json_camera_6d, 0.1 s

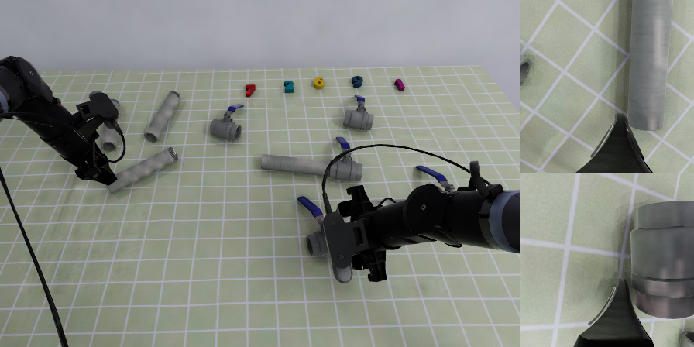R 140 108 578, -32 25 92, -19 -96 19, 55. L -297 -10 632, 19 51 84, 59 62 -51, 53. Camera 551, -2 -62 -78
{"right": {"position": [0.140, 0.108, 0.578], "rotation": [-0.929, 0.112, -0.352, -0.189, -0.963, 0.193], "gripper": 0.055}, "left": {"position": [-0.297, -0.010, 0.632], "rotation": [0.784, -0.594, 0.181, 0.590, 0.623, -0.513], "gripper": 0.053}}

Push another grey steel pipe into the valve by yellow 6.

{"right": {"position": [0.141, 0.108, 0.576], "rotation": [-0.928, 0.119, -0.353, -0.197, -0.961, 0.194], "gripper": 0.055}, "left": {"position": [-0.297, -0.010, 0.632], "rotation": [0.784, -0.594, 0.181, 0.590, 0.623, -0.513], "gripper": 0.054}}
